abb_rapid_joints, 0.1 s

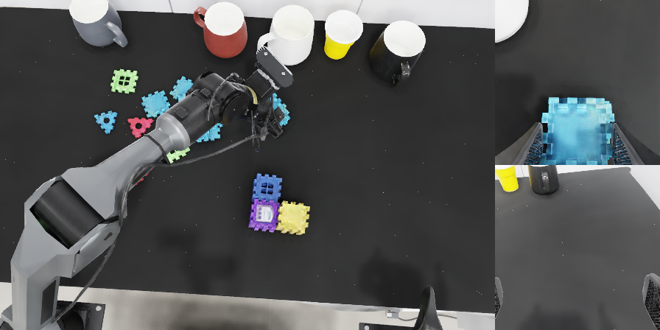R joints -4 -2 -30 -6 64 6, 97 -330 201, 89 -13 -44, -15 -99 -2, 100. L joints -39 126 -105 -5 43 14, 436 -46 56, 35 -38 -86, -74 -67 -1, 49. Camera 98 -28 798, 28 2 -96, 8 -100 0
T_ROB_R: MoveAbsJ [-3.6,-2.1,-30.1,-6.1,64.4,6.5], vmax, fine, tool0;
T_ROB_R: g_MoveTo 99.8;
T_ROB_L: MoveAbsJ [-38.8,126.4,-105.3,-5.2,42.6,13.7], vmax, fine, tool0;
T_ROB_L: g_MoveTo 48.7;

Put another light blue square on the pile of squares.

T_ROB_L: MoveAbsJ [-38.8,127.5,-104.7,-5.3,41.2,13.6], vmax, fine, tool0;
T_ROB_L: g_MoveTo 38.8;
